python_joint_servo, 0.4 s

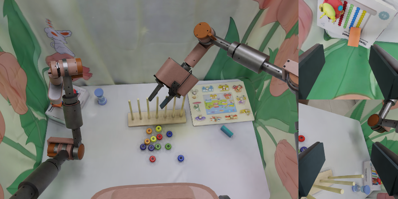R joints 15 87 -26 -52 -4 -81 35, 442 -30 306, -52 65 -55, 24 73 64, 51. L joints -135 -101 -88 96 -149 124 105, 559 385 213, 25 29 -92, -97 8 -24, 48. Camera -8 -2 1171, 47 0 -88, -4 -100 -2
right.servo_j([0.266, 1.523, -0.457, -0.904, -0.077, -1.418, 0.605])
right.gripper.move(0.051)
left.servo_j([-2.354, -1.760, -1.533, 1.674, -2.603, 2.170, 1.841])
left.gripper.move(0.048)

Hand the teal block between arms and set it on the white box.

right.servo_j([0.310, 1.560, -0.570, -0.934, -0.296, -1.581, 0.416])
left.servo_j([-2.416, -1.853, -1.530, 1.973, -2.676, 2.263, 1.799])
left.gripper.move(0.053)
